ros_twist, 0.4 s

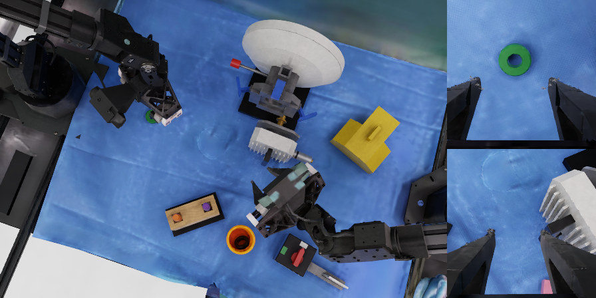R -62 -39 125, 44 63 -64, 85 -52 7, 35. L 25 241 60, -18 10 -98, 50 86 0, 54. Camera -185 8 911, 19 6 -98, 31 -95 0

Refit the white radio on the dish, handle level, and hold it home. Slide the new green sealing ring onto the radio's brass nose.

right_twist: {linear: {x: 0.024, y: 0.006, z: -0.046}, angular: {x: 0.00, y: 0.33, z: -1.39}}
right_gripper: {position: 0.036}
left_twist: {linear: {x: 0.000, y: 0.000, z: 0.000}, angular: {x: 0.00, y: 0.00, z: 0.00}}
left_gripper: {position: 0.054}
